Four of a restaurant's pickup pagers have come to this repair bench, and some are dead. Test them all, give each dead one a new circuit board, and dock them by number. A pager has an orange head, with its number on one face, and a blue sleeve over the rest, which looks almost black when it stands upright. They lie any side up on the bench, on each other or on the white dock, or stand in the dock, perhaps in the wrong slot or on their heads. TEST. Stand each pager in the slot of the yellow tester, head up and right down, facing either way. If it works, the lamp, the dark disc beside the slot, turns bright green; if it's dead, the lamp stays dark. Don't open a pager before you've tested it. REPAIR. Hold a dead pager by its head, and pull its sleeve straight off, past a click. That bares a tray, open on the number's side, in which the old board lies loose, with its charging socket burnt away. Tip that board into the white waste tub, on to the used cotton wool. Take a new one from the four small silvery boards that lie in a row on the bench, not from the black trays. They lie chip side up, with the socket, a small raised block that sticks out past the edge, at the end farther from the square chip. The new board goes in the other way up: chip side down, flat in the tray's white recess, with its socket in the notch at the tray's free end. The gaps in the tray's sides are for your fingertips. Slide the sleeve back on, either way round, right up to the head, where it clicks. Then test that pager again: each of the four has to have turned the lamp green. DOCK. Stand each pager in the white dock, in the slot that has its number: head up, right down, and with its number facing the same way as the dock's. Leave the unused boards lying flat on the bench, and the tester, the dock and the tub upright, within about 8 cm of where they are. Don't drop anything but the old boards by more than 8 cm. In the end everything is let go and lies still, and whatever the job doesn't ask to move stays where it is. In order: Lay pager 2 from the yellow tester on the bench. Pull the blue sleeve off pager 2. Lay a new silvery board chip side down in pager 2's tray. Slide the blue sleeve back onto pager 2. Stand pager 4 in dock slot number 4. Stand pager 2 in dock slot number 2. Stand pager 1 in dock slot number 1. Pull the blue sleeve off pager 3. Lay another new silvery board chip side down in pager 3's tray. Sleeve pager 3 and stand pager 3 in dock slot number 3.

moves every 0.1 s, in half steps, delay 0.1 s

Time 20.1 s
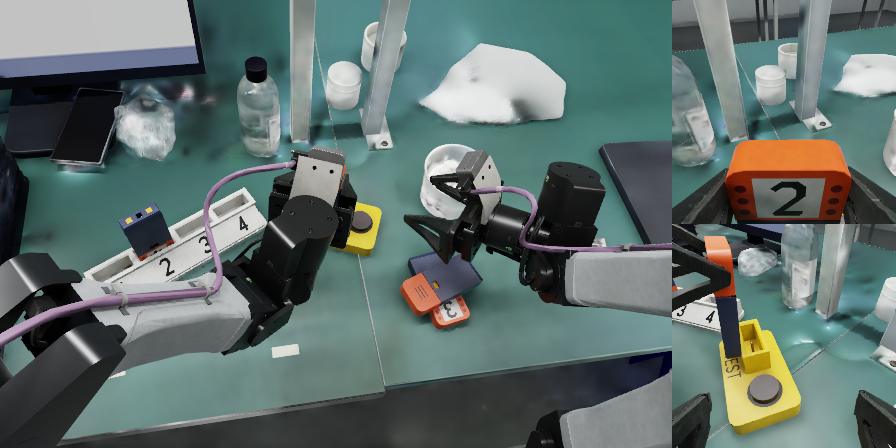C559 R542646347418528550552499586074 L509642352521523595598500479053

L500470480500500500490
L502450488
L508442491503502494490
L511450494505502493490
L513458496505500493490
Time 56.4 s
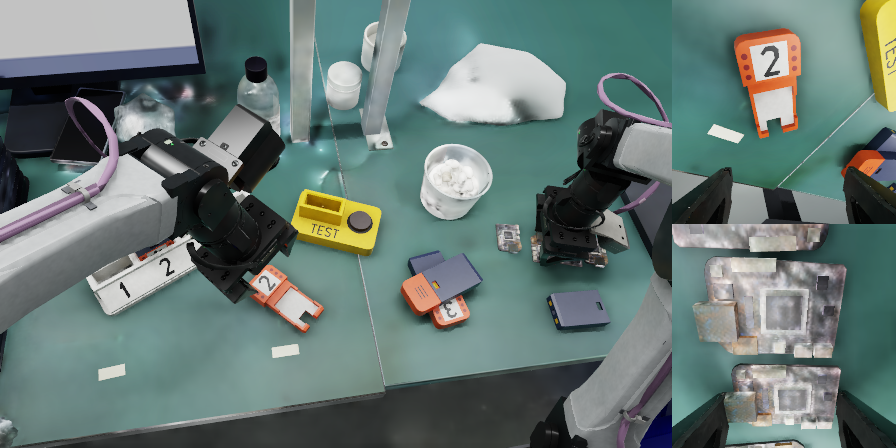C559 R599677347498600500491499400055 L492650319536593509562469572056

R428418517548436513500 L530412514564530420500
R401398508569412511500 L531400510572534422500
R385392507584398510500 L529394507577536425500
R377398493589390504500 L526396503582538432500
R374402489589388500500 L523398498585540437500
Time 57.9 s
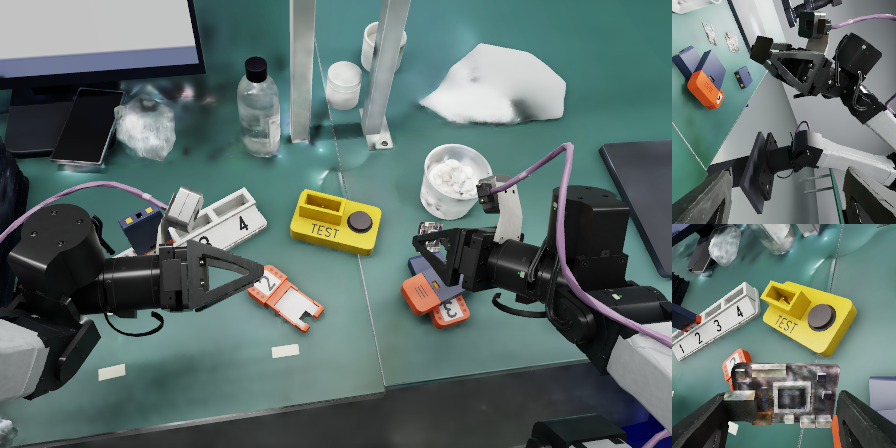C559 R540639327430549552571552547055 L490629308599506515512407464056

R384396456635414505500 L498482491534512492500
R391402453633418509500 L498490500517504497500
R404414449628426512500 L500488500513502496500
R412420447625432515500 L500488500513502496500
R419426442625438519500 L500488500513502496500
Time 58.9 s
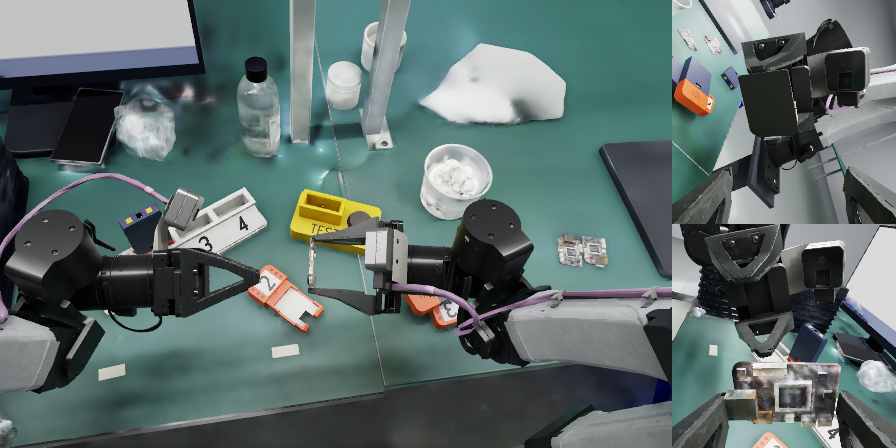C559 R503632312400507501499462593055 L490629307600501510506413452056

R454470475524478513500 L500494500
R477474481518488512500 L500496500
R495476485517494509500
R497474485517494509500
R497476485515494509500
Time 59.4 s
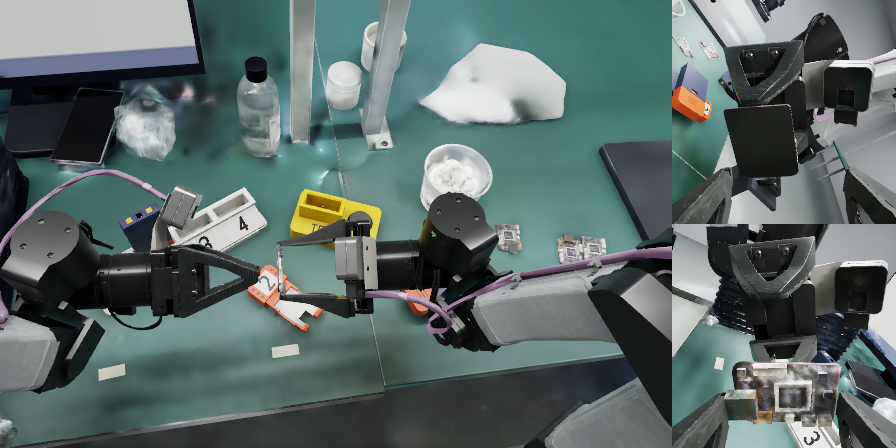C559 R496631311400504492490455589055 L490627307600500510505414449056

R497476485515494509500
R496478487513496508500
R500482492509498506500
R501488496506498503500
R502492498
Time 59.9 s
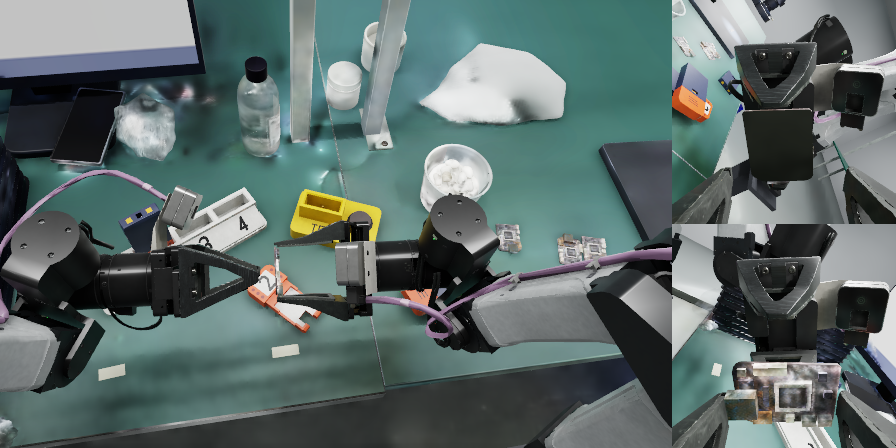C559 R495629309401502490490450586055 L490627307600500510505414449056

R500494498
hold
hold
hold
hold
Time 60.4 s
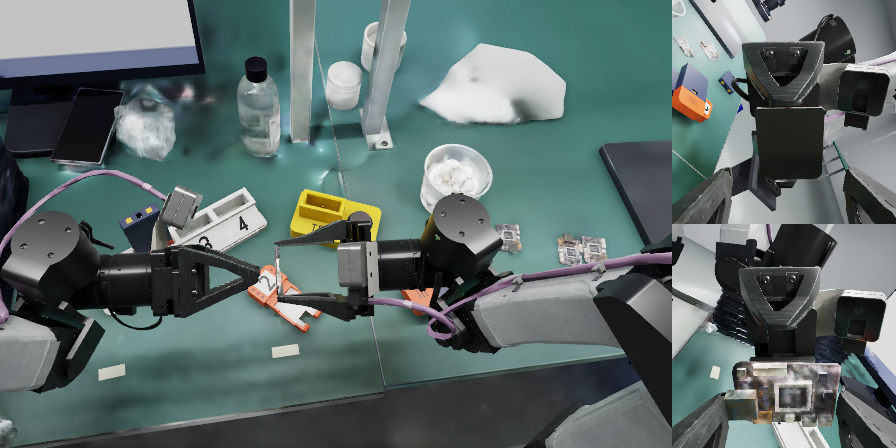C559 R496628309401501489490449585055 L490627307600500510505414449056

hold
hold
hold
hold
hold
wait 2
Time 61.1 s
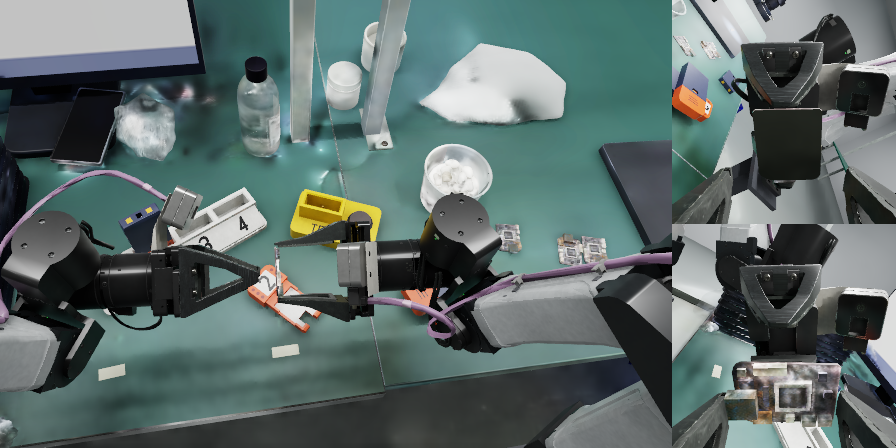C559 R496628309401502489489450586055 L490628307600500510505414449056

hold
L506508503487498504500
L511518504474496507500
L521502506483496505500
L529478507498494500500
L536460505518498493500
L535454500529500489500
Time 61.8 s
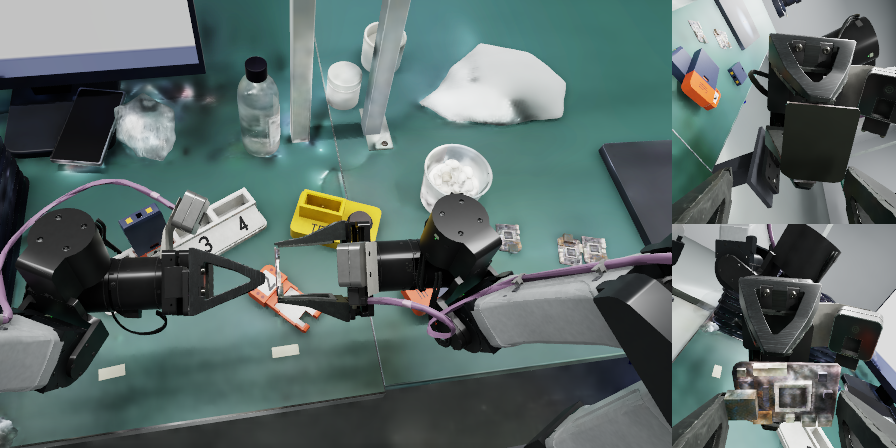C559 R496628309401502489489450586055 L492631308599504511509410458056

L525464499524502490500
L518482499513502494500
L514488501507500497500
L512486502507500497500
L510482502507500497500
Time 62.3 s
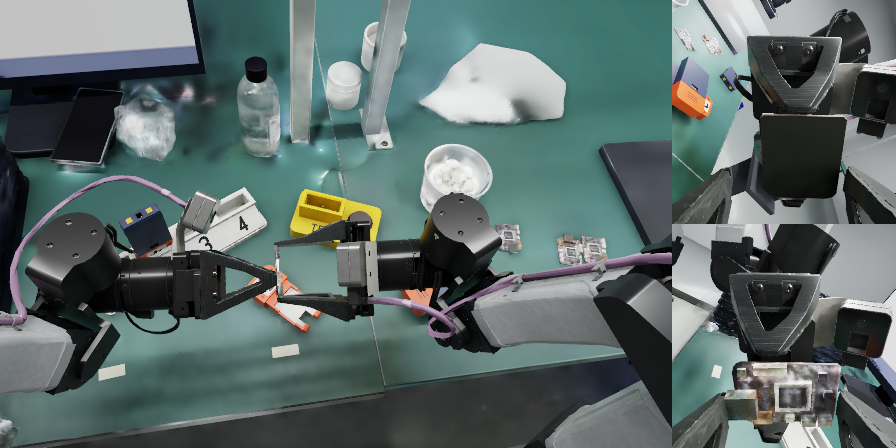C559 R496628309401502489489450586055 L495629307599502510506412452056

L510482502507500497500
L510482502507500497500
L510484502507500497500
L508484501507500497500
L504488501
L502490500
L500494500
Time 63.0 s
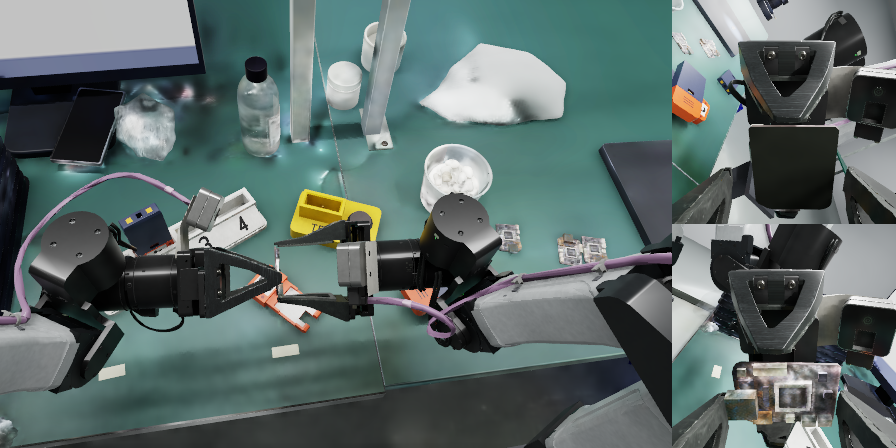C559 R496628309401502489489450586055 L496628307599501510506413451056

L500494500
L500496500
hold
hold
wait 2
L500500500500500500475
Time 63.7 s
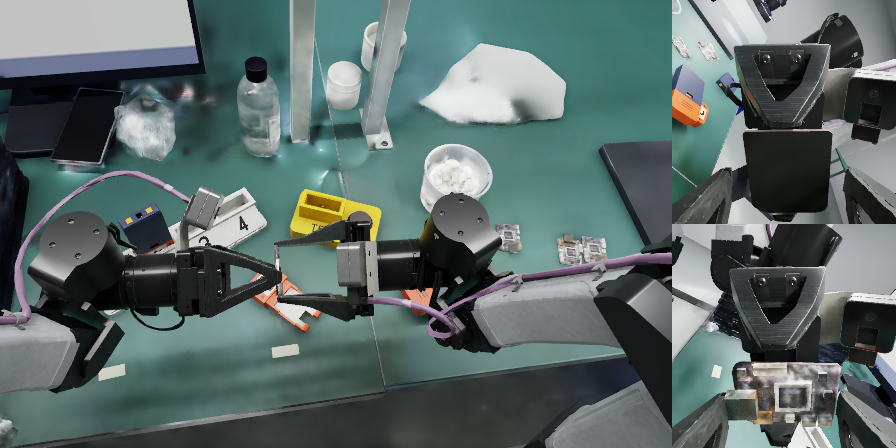C559 R496628309401502489489450586055 L496628307599500510505414450056

L500500500500500500475
L500500500500500500487
L500502500500500500495
L500502500500500500495
L500502500500500500495
L500502500500500500505
hold
R500500500500500500514 L500500500
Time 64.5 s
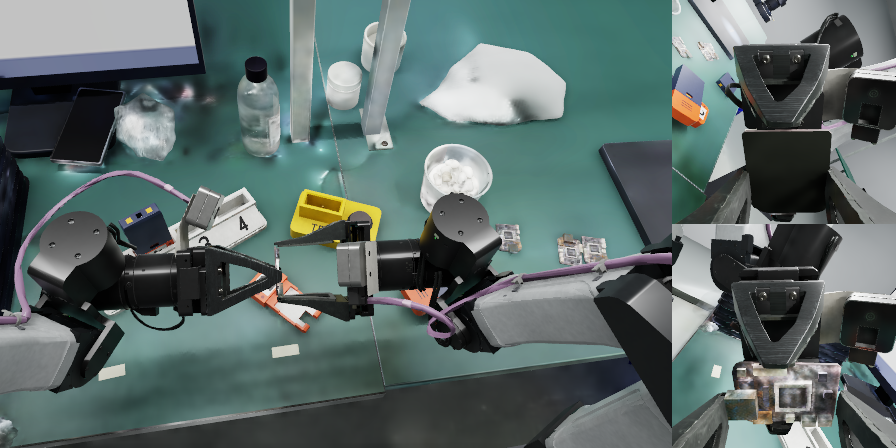C559 R496628309401502489490450586055 L496627307599500510505414449036

R500500500500500500514
R511512496489496492510
R522522492478492486500
R544532502457506478500 L493508505491498502500
R564540516438522470500 L486516510483494503500
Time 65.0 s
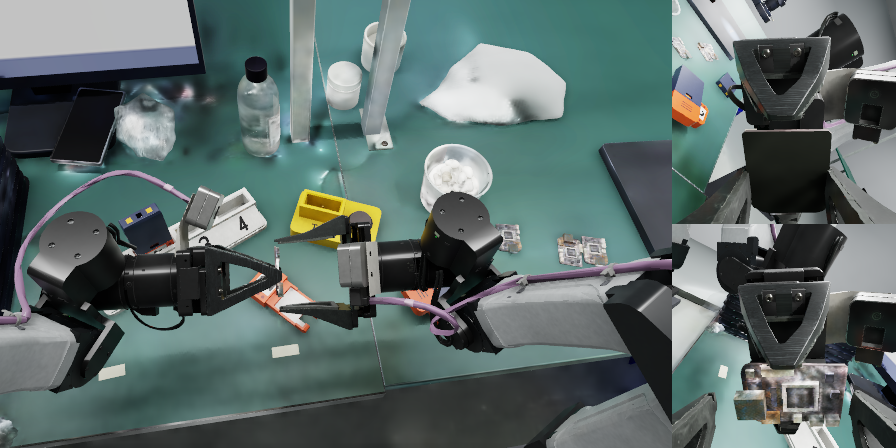C559 R497628308401503487487453587068 L496627307599500510505414449036

R579552523415546464500 L485546515455482512500
R585568522398562460500 L486574520427472521500
R583576515393568462500 L486590518407464529500
R581580511393570464500 L486596508400460536500
R582582507396570466500 L488590500403460541500
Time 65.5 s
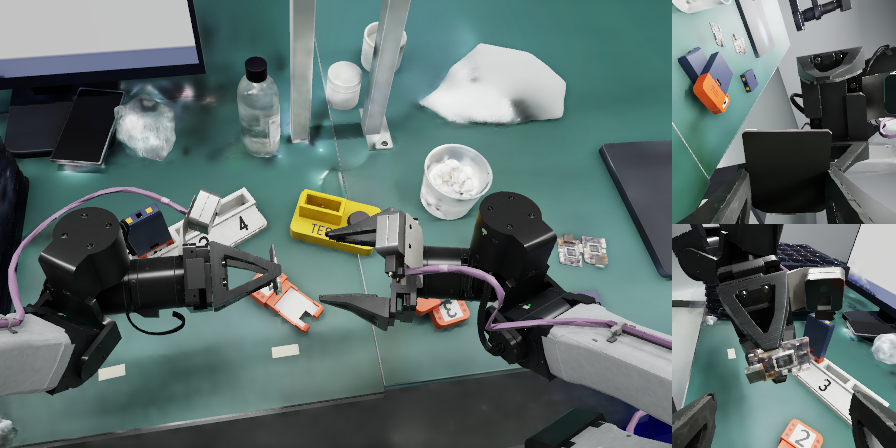C559 R510628311402516511509489599068 L495635311597512521517404476036

R587586504398572467500 L491584496409462542500
R595590502396580468500 L488574498416462545500
R604588501398586469500 L485572495418462548500
R615576505402596471500 L479572490421460552500
R625568507406604472500 L476570485422460557500
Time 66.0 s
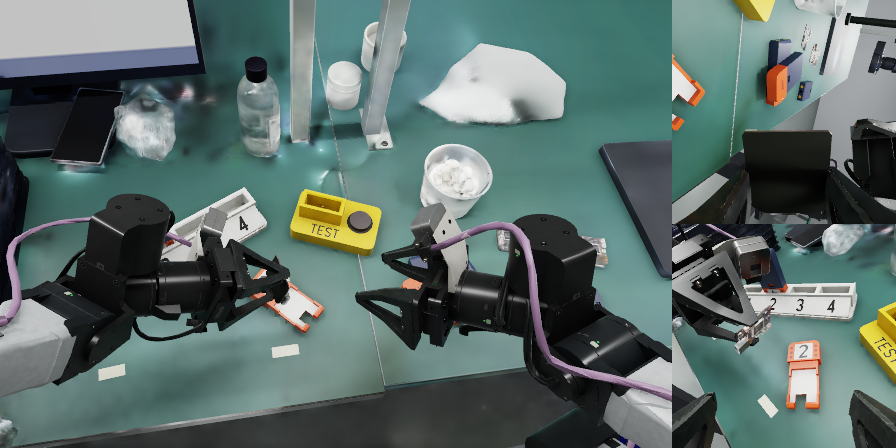C559 R526634311419544539555535576068 L496646313583549526541414531036

R633564507409612473500 L471570480425462563500
R639562506415618474500 L467576480426462570500
R645558507428624474500 L462584475429464576500
R649556508436628474500 L457586470430464580500
R652556512448632472500 L457578468438468582500
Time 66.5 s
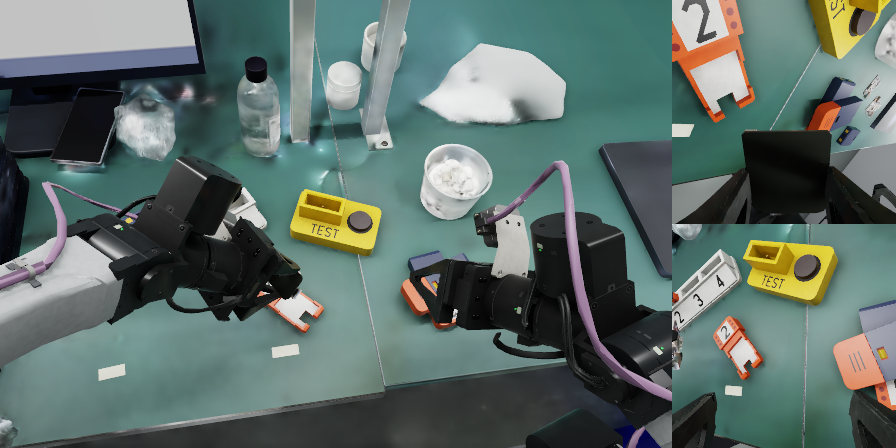C559 R544638313453570554587547515068 L498650316560578520554442561036

R656554515459634468500 L455568469444470581500
R657552519476636465500 L455560469450474580500
R657546521489636461500 L453554471457476579500
R654546525508634457500 L471558480465482565500
R651542528521632451500 L486560489474488550500
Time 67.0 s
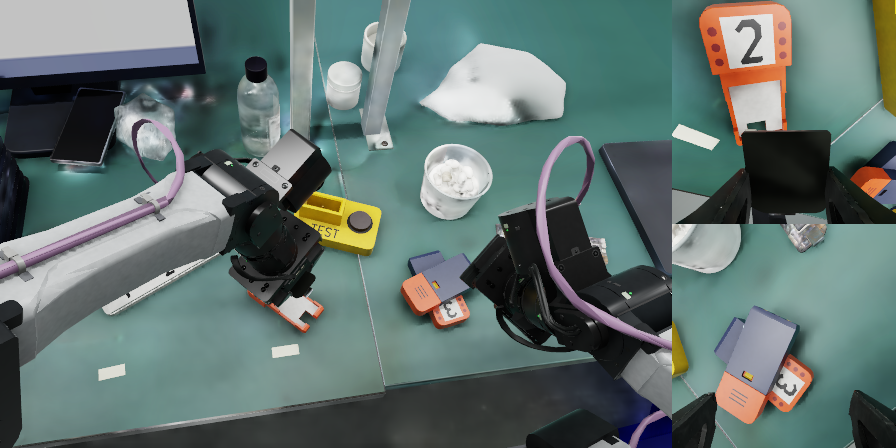C559 R567649317510586550575527440068 L501658320525597507560479577036

R642548527532618447500 L494562489480492533500
R634556521537606444500 L498562487484494521500
R621570506528584450500 L490554478483496517500
R609574502518568457500 L485546473485496515500
R590564484500548469500 L482536474485496514500
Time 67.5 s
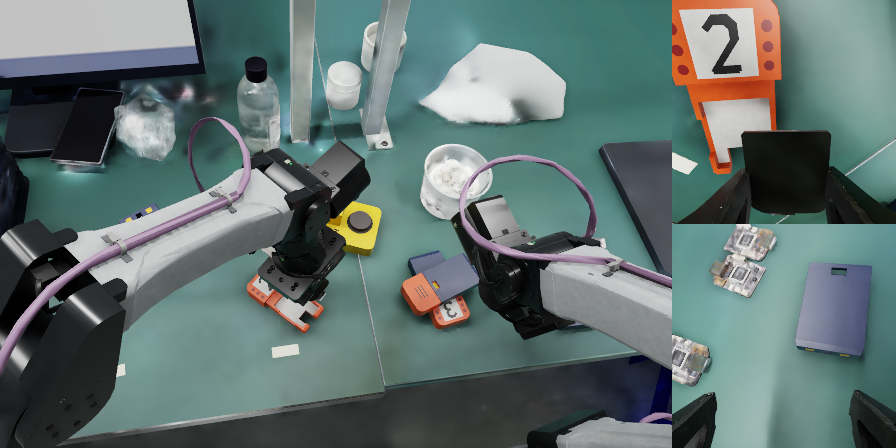C559 R588663322561572533531517406068 L506667322514599503560490579036

R573556469484532479500 L480528474487498514500
R549528468485518485500 L476526475487498514500
R534514472486510487500 L476526475487498514500
R523504474490506488500 L476524477487496514500
R523502474490506488500 L476524477487496514500
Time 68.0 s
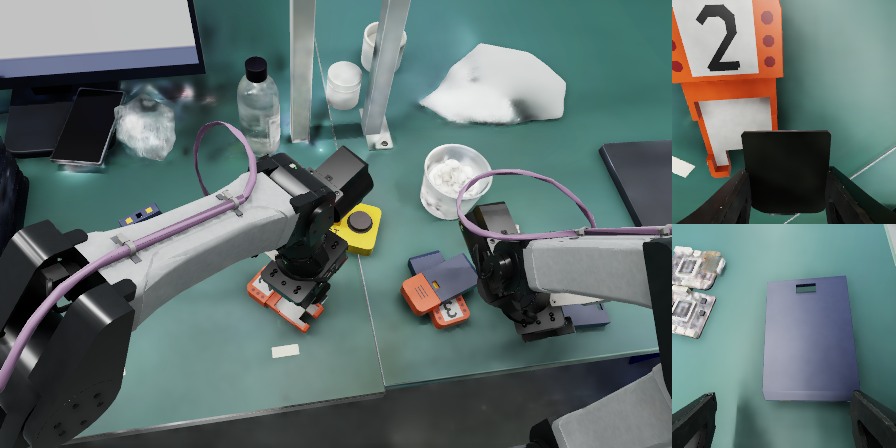C559 R596672322569569521516514402068 L506668322513599502561490579036

R523502474488506488500 L476524477487496514500
R524502472488504488500 L476522477487498514500
R519502473488504488500 L478518478488498512500
R514502478492502490500 L483510483490498508500
R509502483493502495500 L488502490495498505500
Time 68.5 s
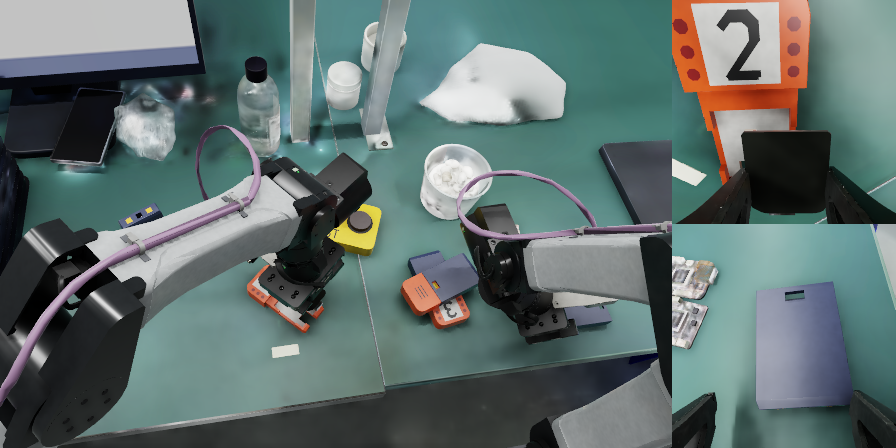C559 R598672321572567519515512402068 L505671320509600498560496580036

R506502489 L495500495
R503500494
hold
hold
hold
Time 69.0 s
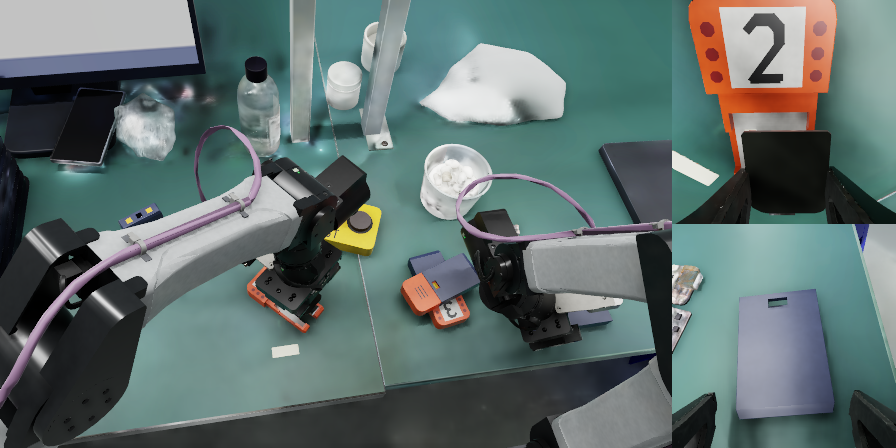C559 R599672319574566516514508401068 L503671319507600496560498580036

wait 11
L500500502
L498502502502502502500
L498506502
L498508500
L500512498499502504500
L498516498
L499520496
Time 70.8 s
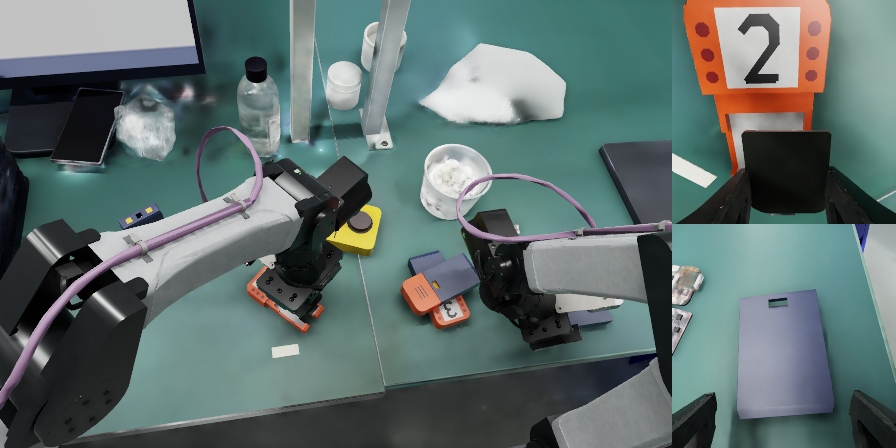C559 R599672319574566517514509401068 L504671319507600497560498580036

L498518498
L498514498
L498512498
L496510497
L495512495
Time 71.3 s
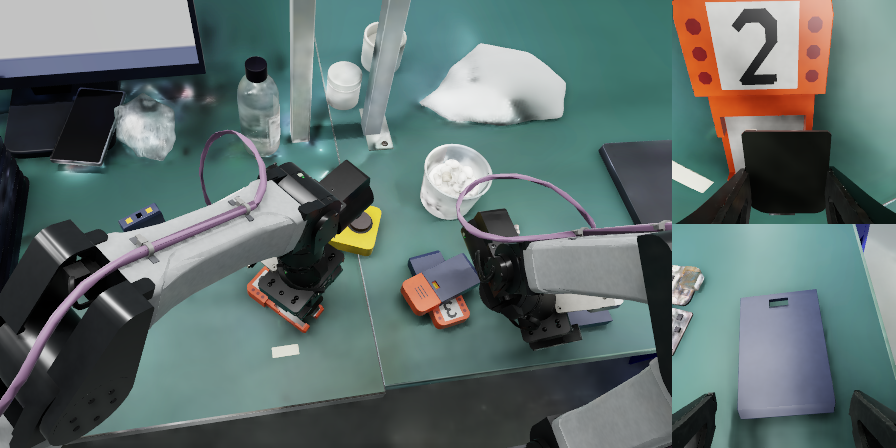C559 R599672319574566517514509401069 L504673319506600498560498580036

L495510495
L495512495
L495510495
L495510495
L495508495
L496504497
hold
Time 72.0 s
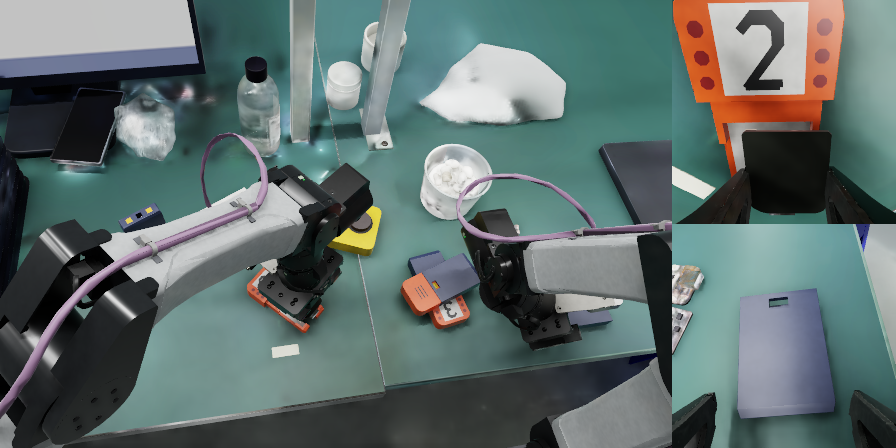C559 R599672319573566517514509401068 L504674318505600497560499580036

hold
hold
L500500500500500500514
L500500500500500500508
L498500500
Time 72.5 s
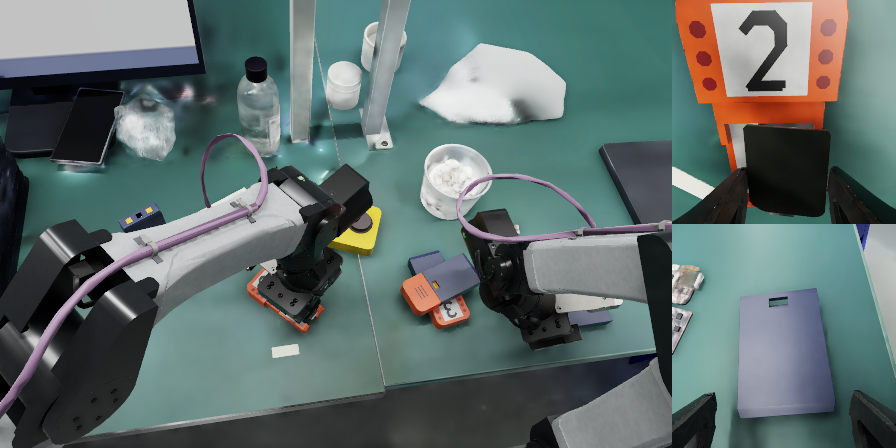C559 R599672319573566517514509401069 L503674318505600497560500580043

L496500497498500502500
L488500498497498504500
L480500496495498505500
L476500496493496507500
L473500493493496507500
L473500493493496507500
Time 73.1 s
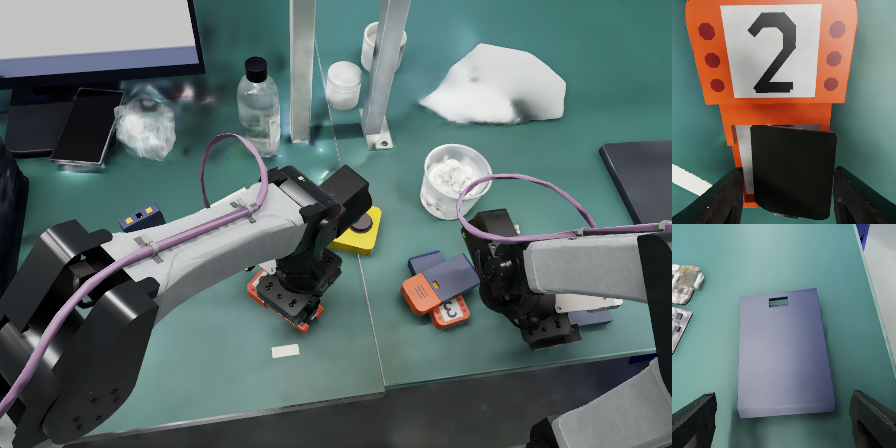C559 R599672319573566517514509401069 L503674317504600495560501580045

L471498494493496507500
L470498496493496507500
L470498496493496507500
L472490495493496507500
L475484491493496507500
